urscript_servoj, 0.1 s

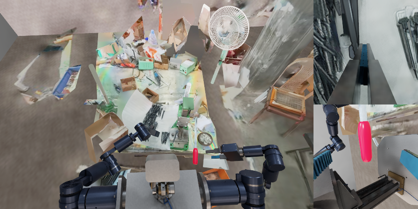R joints 122 -56 99 133 105 -102 -104, 213 -301 332, 13 84 -53, -9 -52 -85, 91. L joints -123 -107 146 -61 -16 71 -31, 508 34 20, 24 -31 -92, -46 -87 17, 0. Camera -84 15 1323, 56 -1 -83, -5 -100 -2
servoj([2.1317, -0.9808, 1.7304, 2.3128, 1.8323, -1.7878, -1.8108]) # right
rq_move(3) # right
servoj([-2.1446, -1.8750, 2.5498, -1.0711, -0.2803, 1.2381, -0.5492]) # left
rq_move(255) # left

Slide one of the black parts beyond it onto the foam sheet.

rq_move(1) # right
servoj([-2.1008, -1.8737, 2.5525, -1.1346, -0.2450, 1.2820, -0.5686]) # left
